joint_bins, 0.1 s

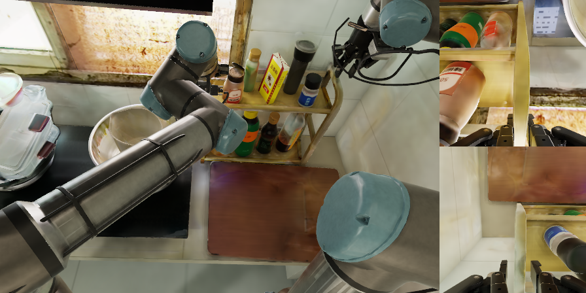R joints 74 -76 65 -87 -90 -16, 636 -344 416, 14 -3 -99, -1 100 -4, 33. L joints 49 -82 93 -134 -69 -35, 650 47 361, 61 -5 -79, 0 100 -6, 17. Camera 12 36 919, 57 -5 -82, 2 -100 7

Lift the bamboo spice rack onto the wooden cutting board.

128 128 130 126 128 128 97 128 128 128 128 128 128 1
